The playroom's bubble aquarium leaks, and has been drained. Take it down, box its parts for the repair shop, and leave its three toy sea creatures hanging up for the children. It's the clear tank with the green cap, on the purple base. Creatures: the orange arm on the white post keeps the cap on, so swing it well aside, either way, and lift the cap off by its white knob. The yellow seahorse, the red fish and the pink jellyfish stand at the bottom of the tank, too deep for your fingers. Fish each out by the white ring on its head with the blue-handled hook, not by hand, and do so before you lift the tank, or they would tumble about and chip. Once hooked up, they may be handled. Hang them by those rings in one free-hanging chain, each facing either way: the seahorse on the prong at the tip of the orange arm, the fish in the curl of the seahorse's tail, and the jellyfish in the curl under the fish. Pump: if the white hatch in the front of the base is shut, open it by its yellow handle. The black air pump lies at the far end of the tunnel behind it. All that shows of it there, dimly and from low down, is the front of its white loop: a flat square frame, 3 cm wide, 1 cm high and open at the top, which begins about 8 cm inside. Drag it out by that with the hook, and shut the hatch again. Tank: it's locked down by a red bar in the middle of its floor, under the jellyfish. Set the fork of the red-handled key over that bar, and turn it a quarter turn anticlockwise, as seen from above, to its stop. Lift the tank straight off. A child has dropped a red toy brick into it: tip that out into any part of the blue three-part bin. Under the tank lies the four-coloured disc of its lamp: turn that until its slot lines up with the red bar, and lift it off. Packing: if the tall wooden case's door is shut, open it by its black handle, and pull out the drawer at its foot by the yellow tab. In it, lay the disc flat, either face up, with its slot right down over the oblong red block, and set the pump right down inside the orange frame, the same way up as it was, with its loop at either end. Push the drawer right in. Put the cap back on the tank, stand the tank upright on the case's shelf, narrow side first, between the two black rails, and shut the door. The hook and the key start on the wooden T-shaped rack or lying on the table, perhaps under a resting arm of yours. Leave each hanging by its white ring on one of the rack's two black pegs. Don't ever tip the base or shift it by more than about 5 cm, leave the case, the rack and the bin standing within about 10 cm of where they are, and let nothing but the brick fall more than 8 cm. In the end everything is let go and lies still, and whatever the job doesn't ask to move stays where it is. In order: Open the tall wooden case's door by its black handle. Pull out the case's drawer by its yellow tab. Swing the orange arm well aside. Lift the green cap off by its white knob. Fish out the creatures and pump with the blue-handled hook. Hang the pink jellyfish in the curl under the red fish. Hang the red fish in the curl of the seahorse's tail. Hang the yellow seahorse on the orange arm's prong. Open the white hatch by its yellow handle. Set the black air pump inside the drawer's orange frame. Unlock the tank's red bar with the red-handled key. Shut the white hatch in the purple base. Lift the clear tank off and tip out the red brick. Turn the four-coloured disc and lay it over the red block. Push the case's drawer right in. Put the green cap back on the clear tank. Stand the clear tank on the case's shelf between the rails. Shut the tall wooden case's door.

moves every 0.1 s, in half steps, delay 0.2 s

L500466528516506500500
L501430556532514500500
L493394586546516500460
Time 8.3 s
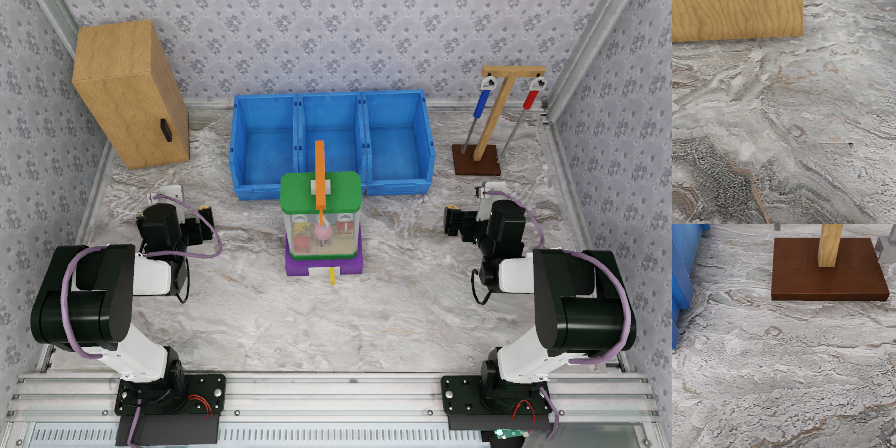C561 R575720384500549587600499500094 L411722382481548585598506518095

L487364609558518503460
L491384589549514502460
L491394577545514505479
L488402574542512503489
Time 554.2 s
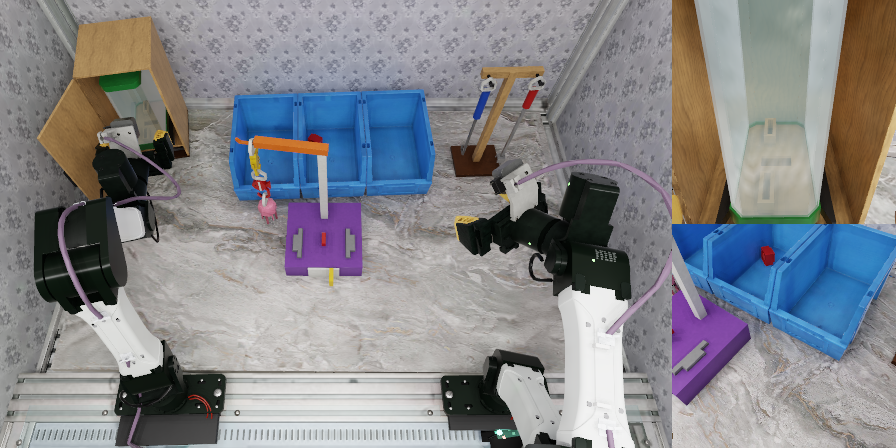C561 R558668354449550570581500559093 L392694413483513598598499517085

L495480484
L497482485
L497482485
L497480485
L497480485
L497482485
L497482485
L495482484
L495482484
L497480485
L486486455497490501500
L474492428492482502500
L470496419490478501500
L465494407490476501469
L465498400487476502469
L468504393486478501485
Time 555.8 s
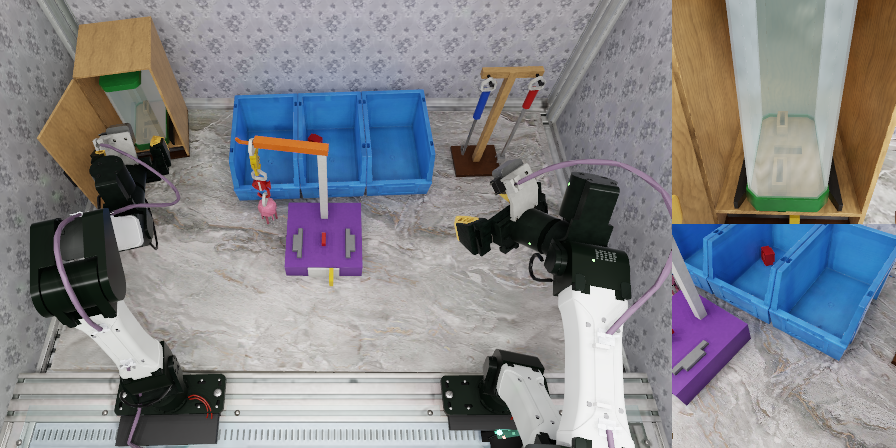C561 R558668354449550570581500559093 L390693407478514597597500522077

L467496392487478499500
L467496392487478499500
L468502397485478498500
L461500407488478498500
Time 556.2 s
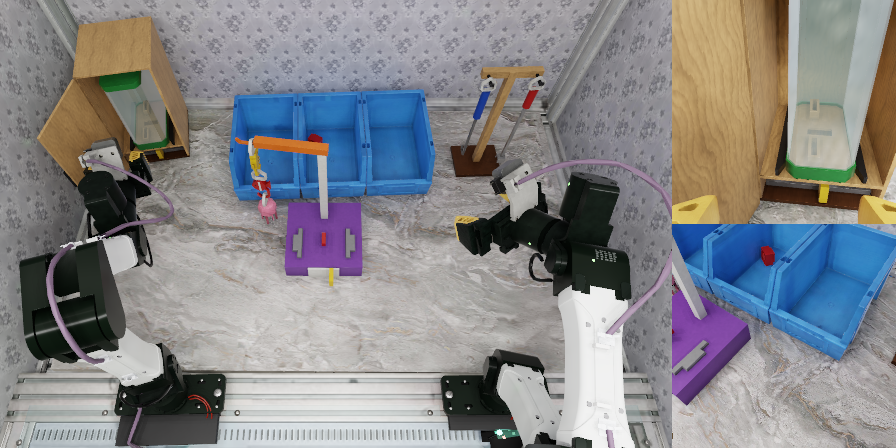C561 R558668354449550570581500559093 L387689393469516594595501531054

L455502417489478496500
L454504426491478495500
L465510437491482495500
L468504443494484494500
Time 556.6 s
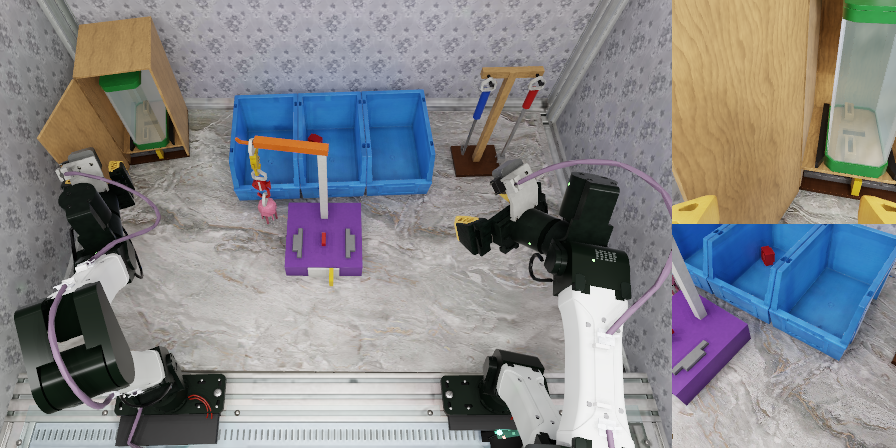C561 R558668354449550570581500559093 L381683383460516590592501540054

L464494445496484495500
L477490459499490497500
L494488478500498500500
L504494489
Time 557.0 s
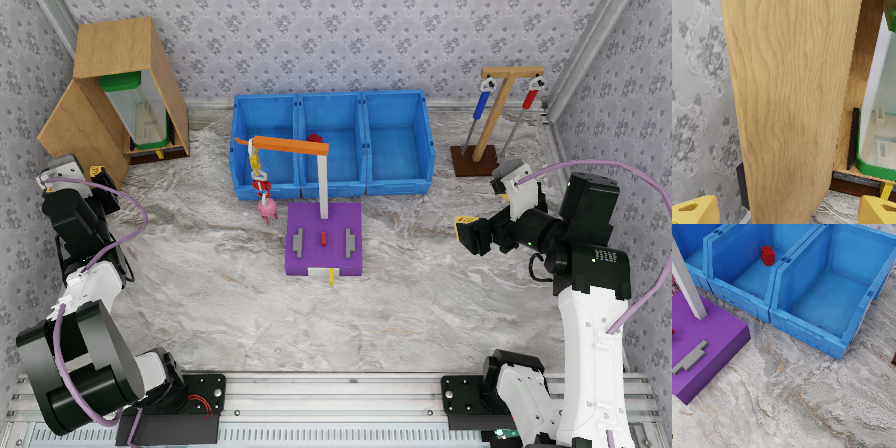C561 R558668354449550570581500559093 L375681377453516587588500547054

L504496489
L504496489
L504496489
L504494489
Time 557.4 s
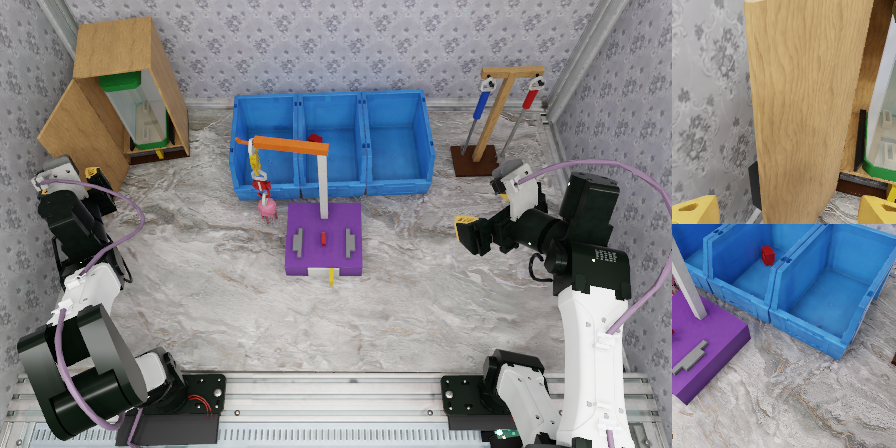C561 R558668354449550570581500559093 L374680376452516586588500548054

L504494489
L504494489
L502494488
L502494488
L503494490
L503496490
L503498490
L503496490
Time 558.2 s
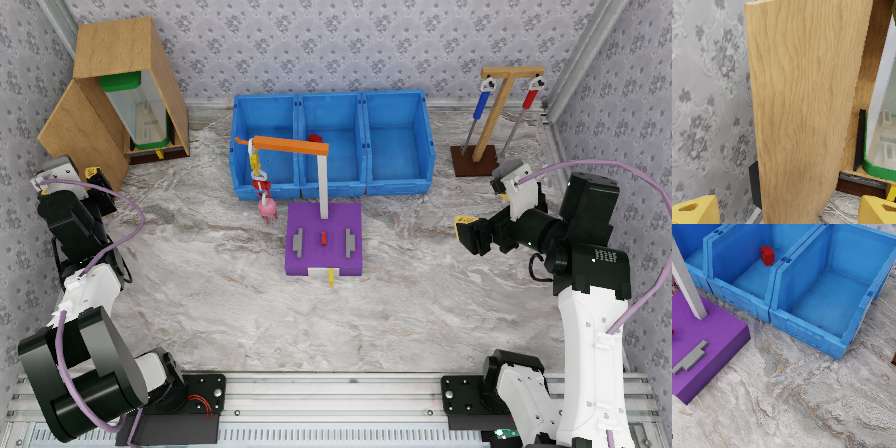C561 R558668354449550570581500559093 L374680375452516586588500548054

L503496490
L502496492
L502496492
L502496492
L502496492
L502496492
L502496492
L501500494
L500504496
L500508496
L500508496
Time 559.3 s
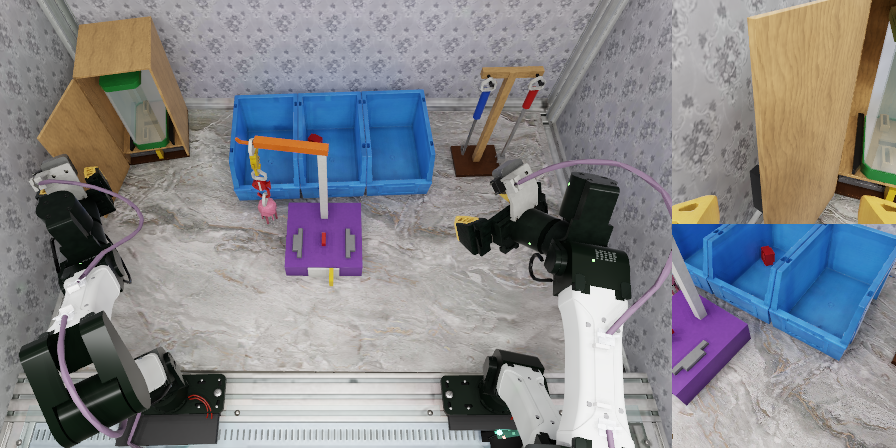C561 R558668354449550570581500559093 L374679375453515587588500548054

L500508496
L501506498
L488496521503502502500
L476482544509502505500
L466488561509502505500
L462488568510502506500
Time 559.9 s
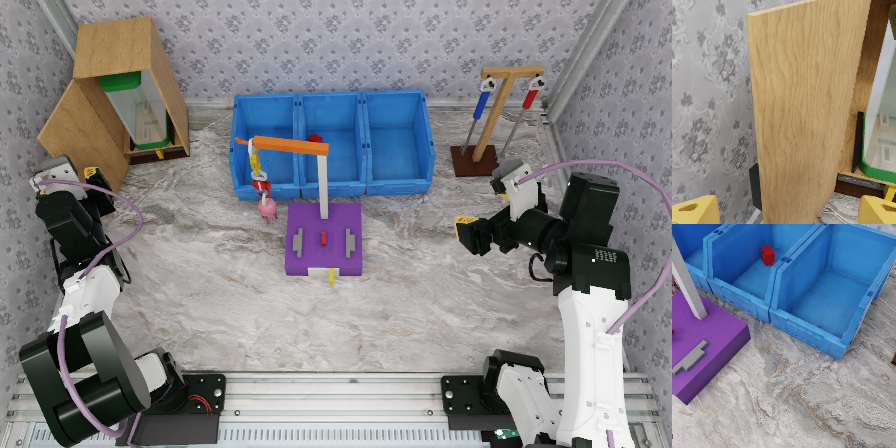C561 R558668354449550570581500559094 L374679376453516587588500548054

L465492565509504505500
L465494565507504504500
L503492557507512504500
L538494547507520504500
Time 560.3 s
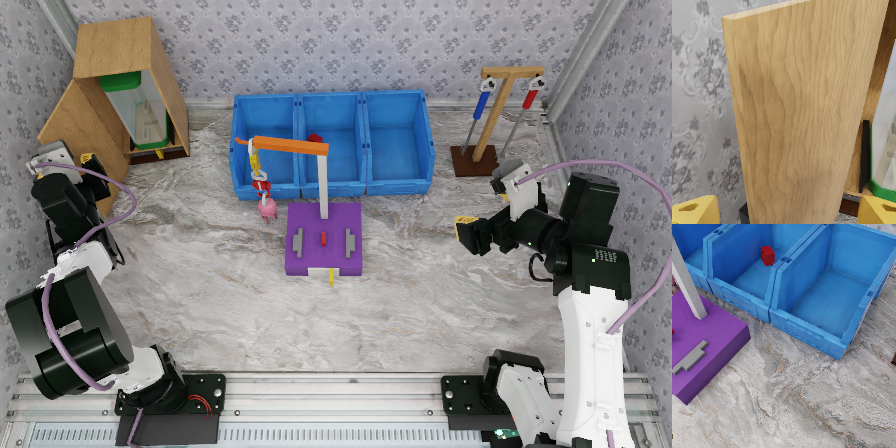C561 R558668354449550570581500559094 L369681386454516587588500547054

L562500528504526505500
L573506518503530504500
L576512508500532504500
L581514502500534504500
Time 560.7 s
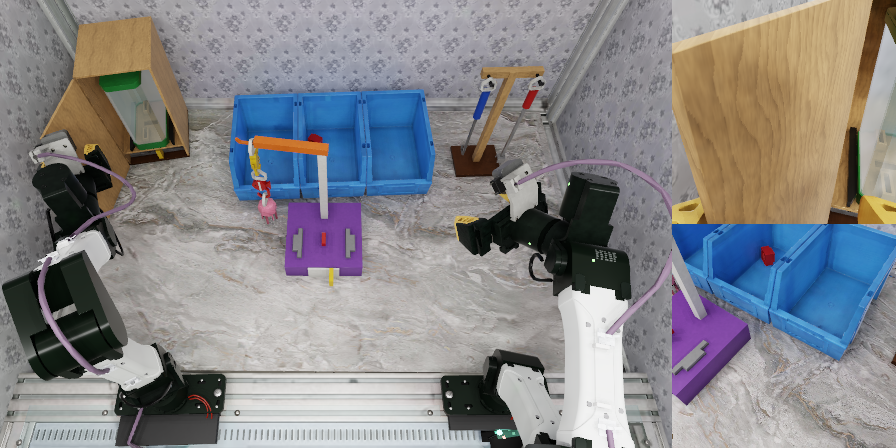C561 R558668354449550570581500559094 L371681391459515590591499541054

L580510501500534504500
L575506501502532505500
L571502512502524505500
L569498520502520505500
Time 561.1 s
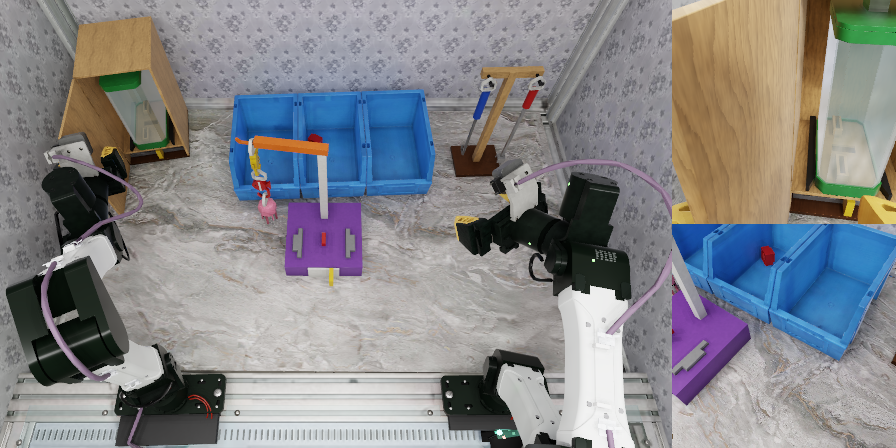C561 R558668354449550570581500559094 L379682391471516594596499529054

L565490543504510505500
L554482563504498505500
L532482557504494505500
L531490559503492502500
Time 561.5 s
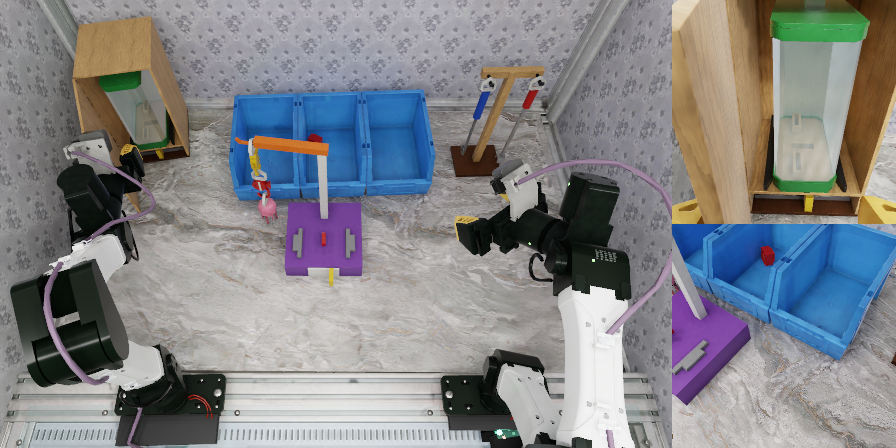C561 R558668354449550570581500559094 L389682395480515597598499520054

L536506555501492498500
L539510549
L543514558499498497500
L539514565497498496500
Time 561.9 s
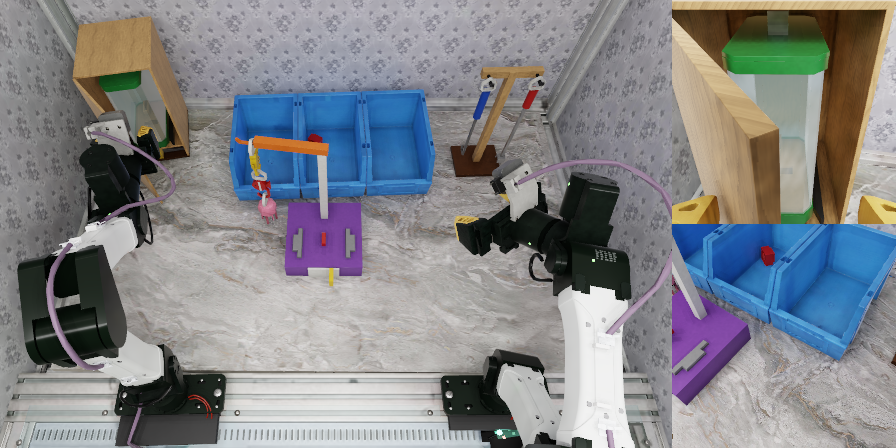C561 R558668354449550570581500559094 L397679405480514597598501520054

L530514561
L526520560496498495500
L521526556493496496500
L522528558492498498500
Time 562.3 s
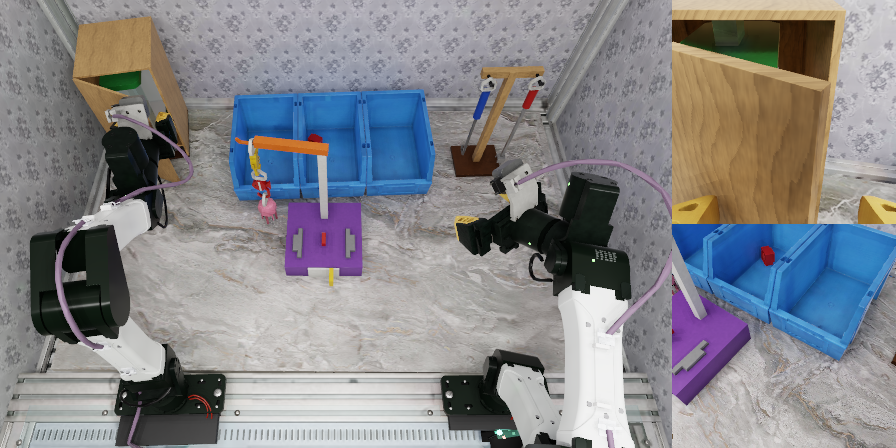C561 R558668354449550570581500559094 L402679413481514597598500519054

L518530542492498498500
L513528535492498498500
L511528534492498498500
L510526535495498497500
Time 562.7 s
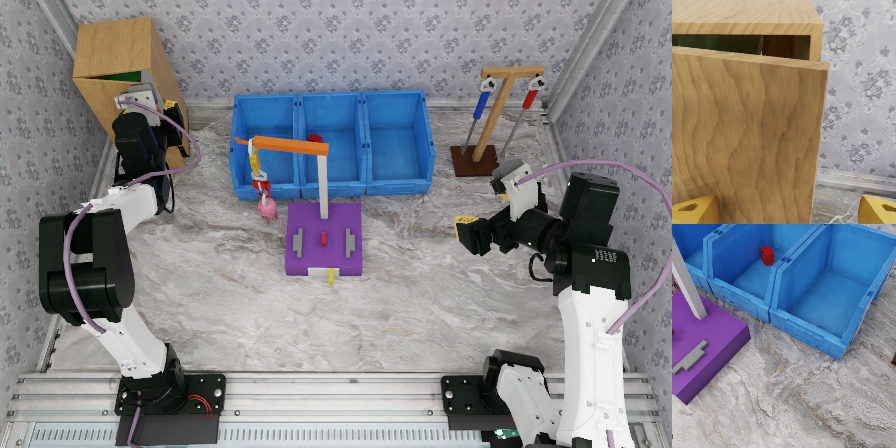C561 R558668354449550570581500559094 L404679420482514597598500519054

L509526533495498497500
L510526524
L510526524
L507524525
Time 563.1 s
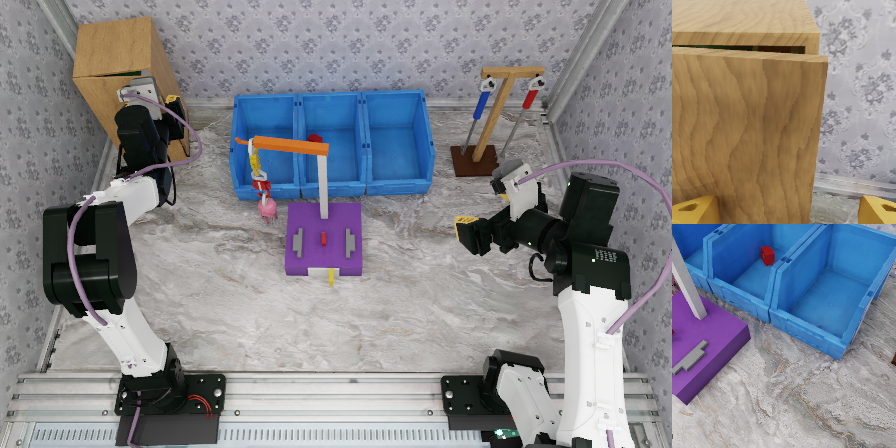C561 R558668354449550570581500559094 L404679424482515597598499519054

L508524527
L508522518497500501500
L506520510499502502500
L508520507
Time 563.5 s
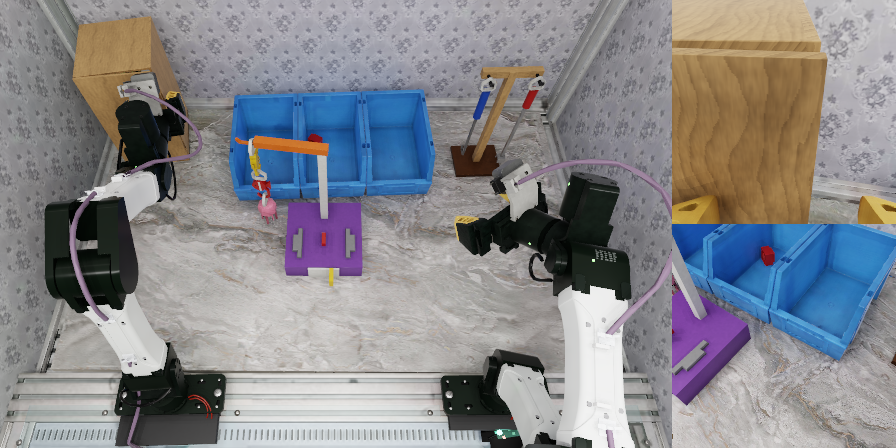C561 R558668354449550570581500559094 L404679427482515597598499519054

L506520506
L506522506
L506522506
L506520506
L506522506
L506522506
L506522506
L506522506
L506522506
L506520506
L506520506
L505514503
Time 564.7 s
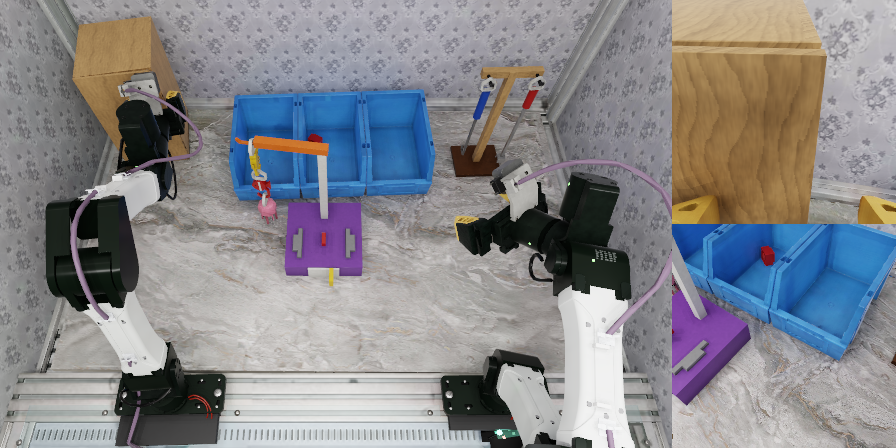C561 R558668354449550570581500559094 L404679427482515597598499519054

L506508501
L504506500
L504506500
L504506500
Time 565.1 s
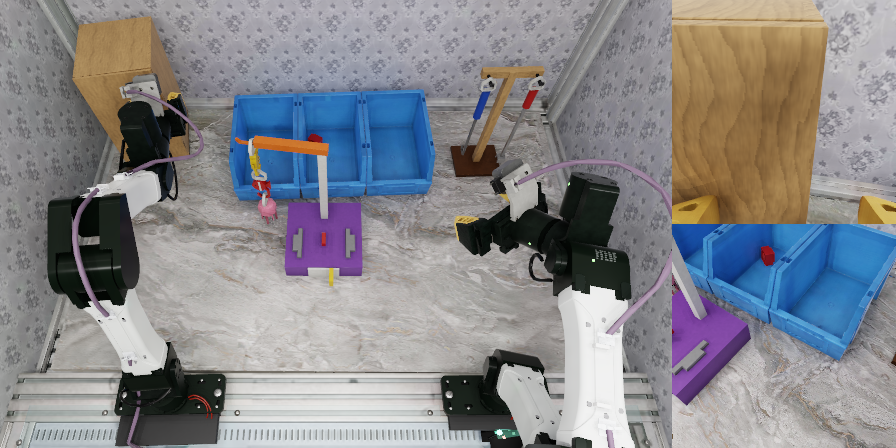C561 R558668354449550570581500559094 L404681427482515597598499519054

L504506500
L504506500
L504506500
L504506500
L504506500
L503506499
L499504497
L497504496
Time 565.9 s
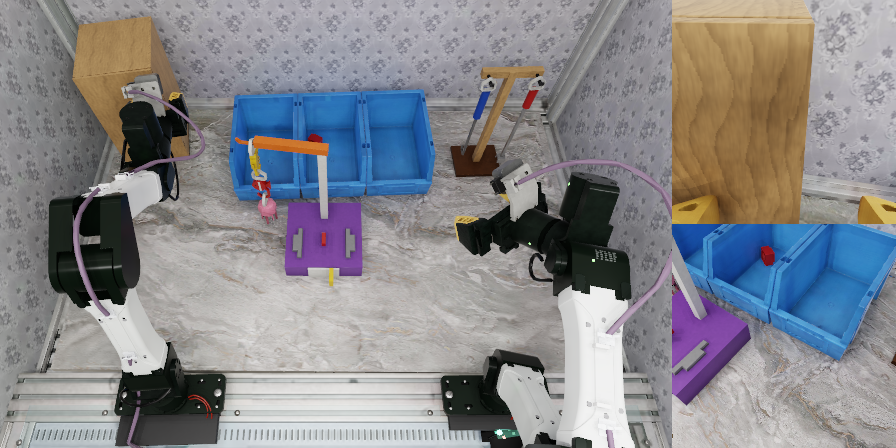C561 R558668354449550570581500559094 L405681428482515597598499518054

L497504498
L497504498
L497504498
L497504498
L497504498
L497504498
L502500469500498500540
L503494442503498499540
L506486416503498499520
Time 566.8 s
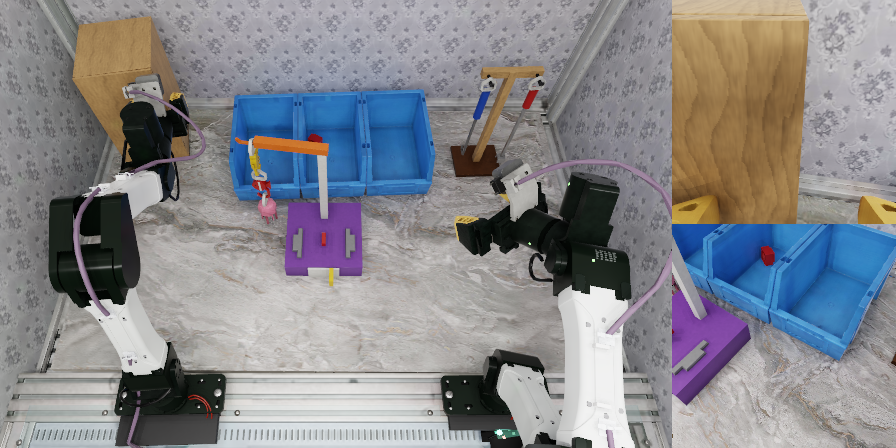C561 R558668354449550570581500559094 L405682427482515597598500518074

L510448409511498501500
L509422418518498501500
L508428424518498501500
L504448431512498500500
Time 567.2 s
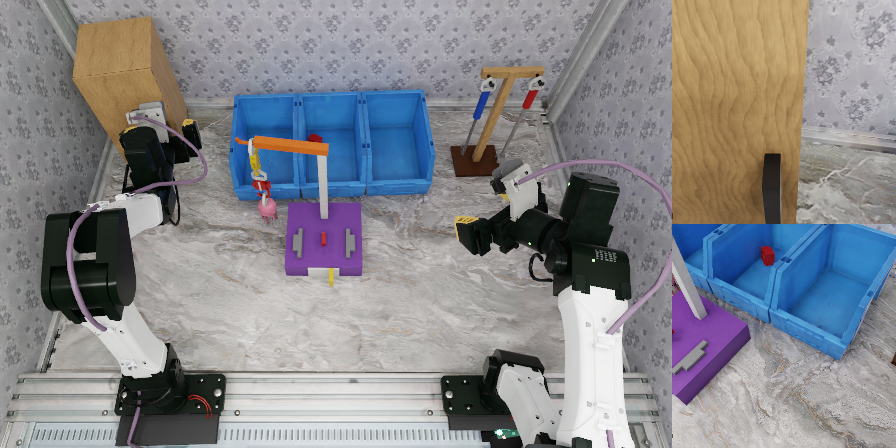C561 R558668354449550570581500559094 L407689415483522596598500518093

L503464437506496501500
L503466446504496500500
L502468464504496500500
L500476468
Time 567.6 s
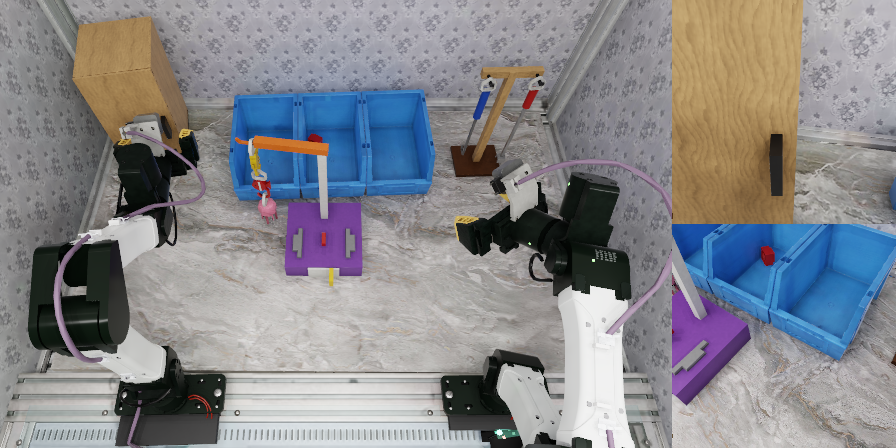C561 R558668354449550570581500559094 L408684405483518597598500517093

L497486469
L499490465
L497484469
L499482474
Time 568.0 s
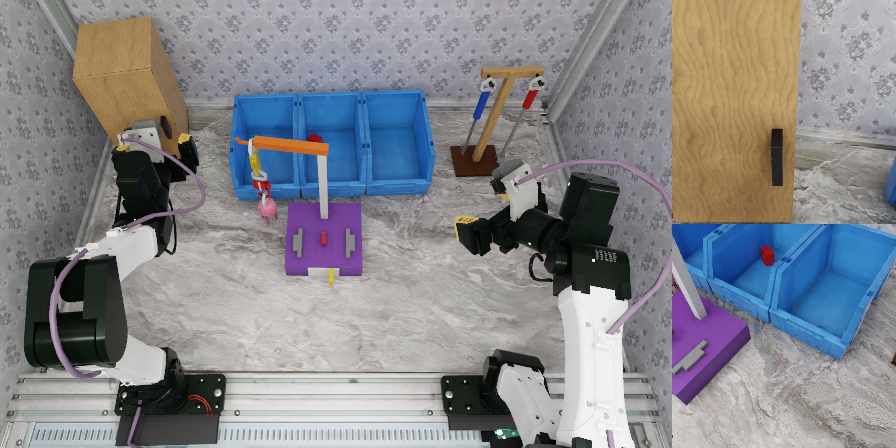C561 R558668354449550570581500559094 L409683400483517597598500517093

L497476485
L497472494503498499500
L496474495
L496472495
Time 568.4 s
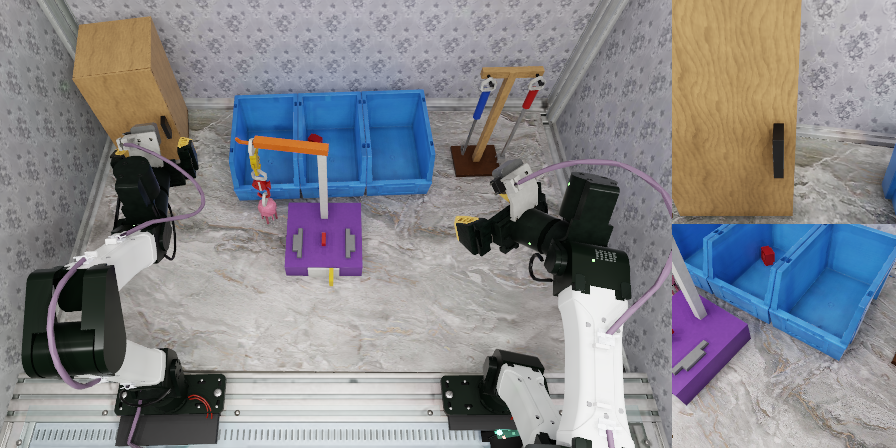C561 R558668354449550570581500559094 L409683398483517597598500517093

L496472495
L496472495
L496472495
L496472495
L497472496
L496476500
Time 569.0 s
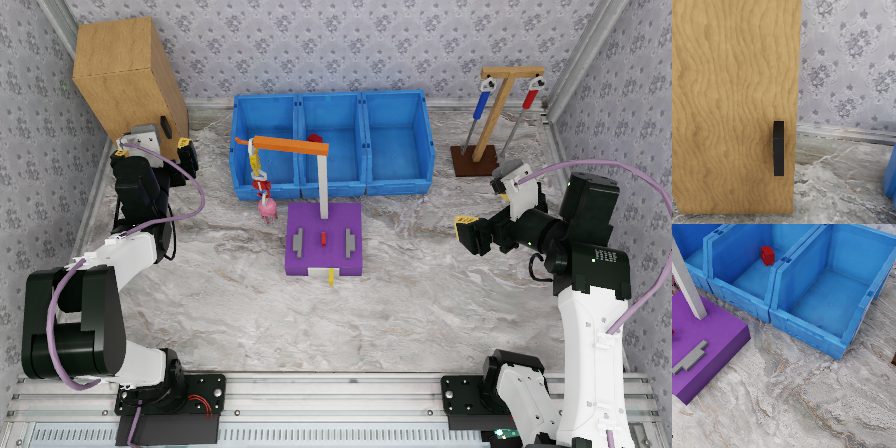C561 R558668354449550570581500559094 L409683398483517597598500517093

L496484503
L496490503
L496488503
L496488503
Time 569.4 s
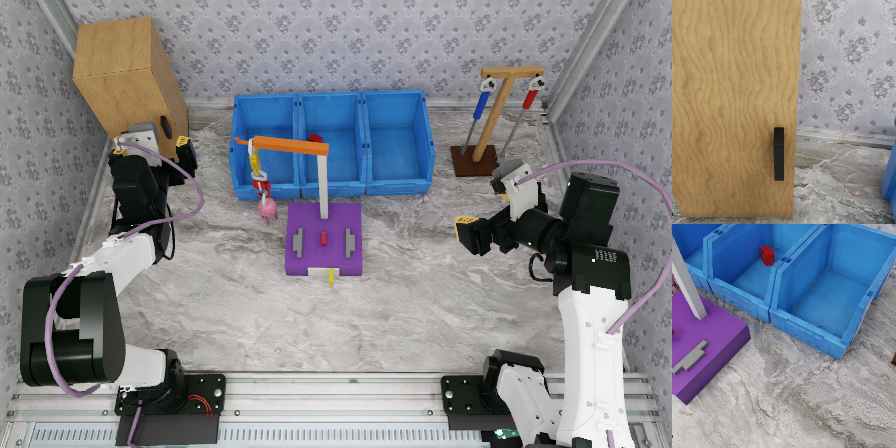C561 R558668354449550570581500559094 L409681397483517597598500517093

L496488503
L496486503
L496486503
L496486503
L496486503
L496486503
L496488503
L496490503
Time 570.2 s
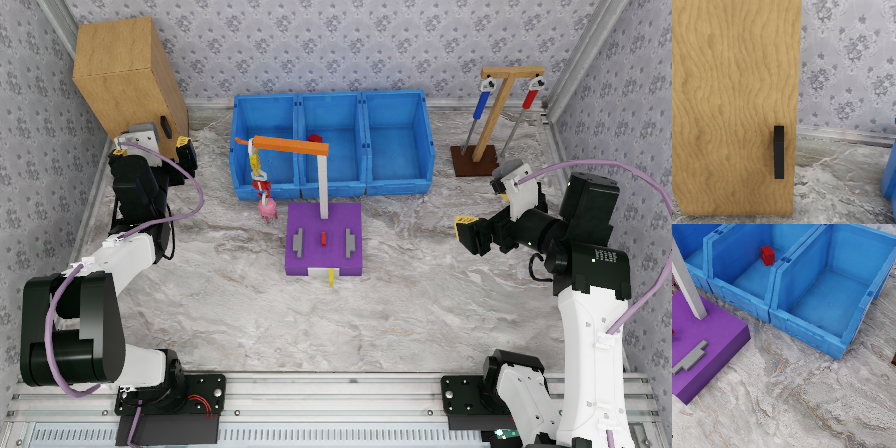C561 R558668354449550570581500559094 L409681397483517597598500517093

L497494501
L497494501
L497494501
L497494501
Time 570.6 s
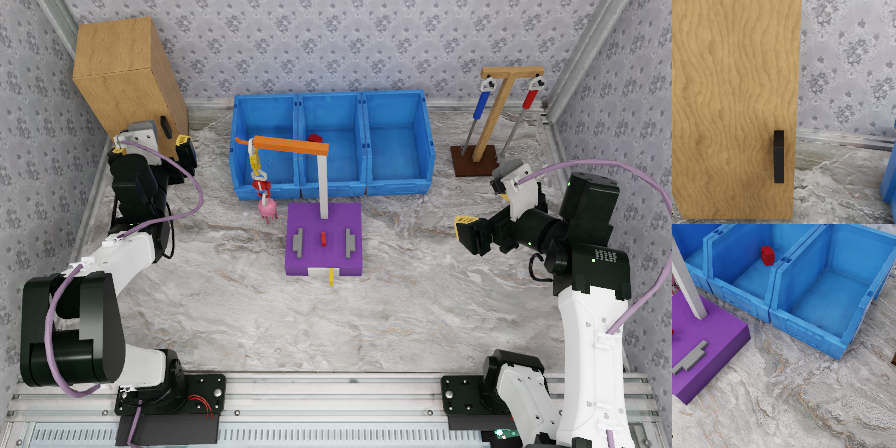C561 R558668354449550570581500559094 L409680398483516597598500517093

L496494500
L497494501
L497494501
L497494501
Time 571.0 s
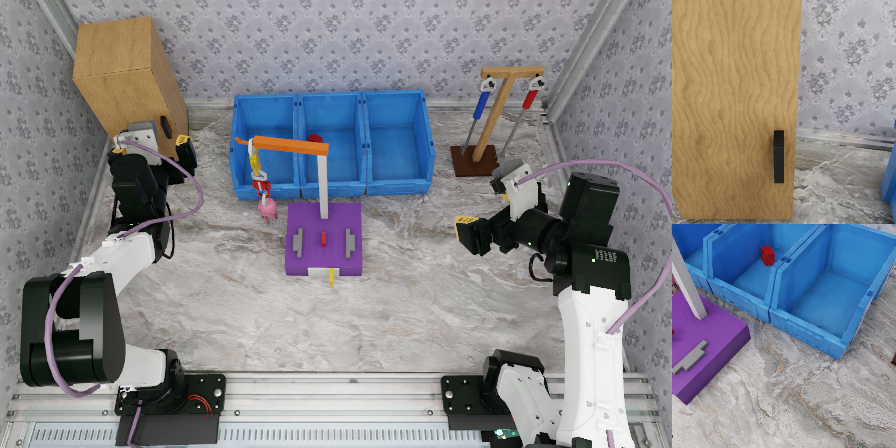C561 R558668354449550570581500559094 L409680398483516597598500517093

L496494500
L496494500
L497494501
L497496501
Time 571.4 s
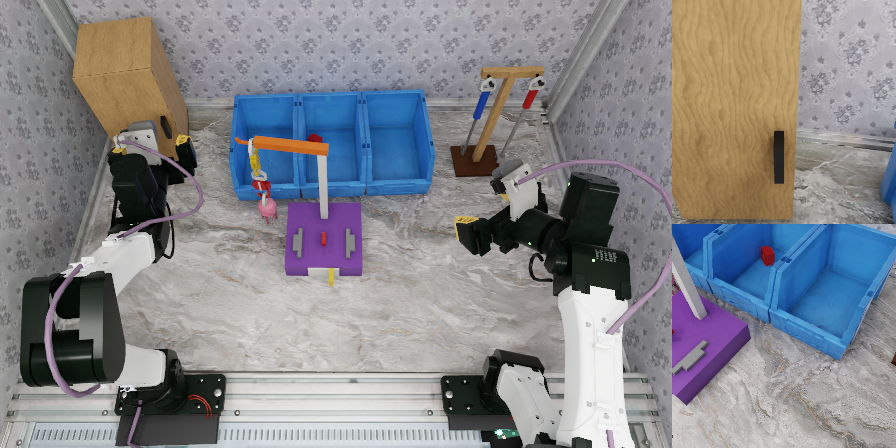C561 R558668354449550570581500559094 L409680398483516597598500517093

L497496501
L497498501
hold
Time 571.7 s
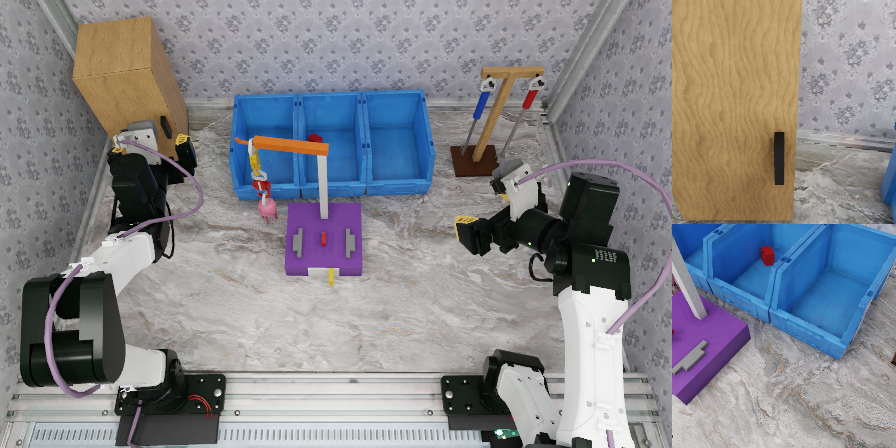C561 R558668354449550570581500559094 L409680398483516597598500518093

L497498501
L497498501
done
